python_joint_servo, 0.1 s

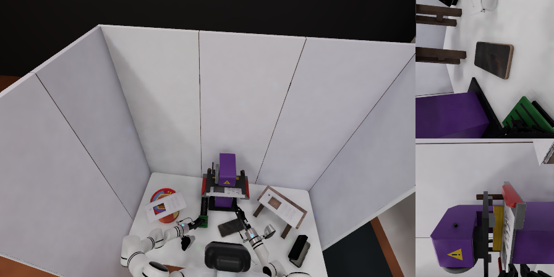R joints -4 104 -140 -89 50 -31 61, 403 -77 237, 88 48 0, 0 0 -100, 12. L joints -26 -94 157 54 -20 27 60, 390 101 44, 53 -67 -51, -32 40 -86, 0. Camera -96 63 1319, 68 3 -73, 6 -100 1
right.servo_j([-0.066, 1.817, -2.452, -1.548, 0.870, -0.547, 1.068])
right.gripper.move(0.012)
left.servo_j([-0.458, -1.640, 2.735, 0.944, -0.354, 0.478, 1.043])
left.gripper.move(0.000)

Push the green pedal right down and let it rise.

left.servo_j([-0.445, -1.556, 2.717, 1.111, -0.361, 0.380, 1.047])
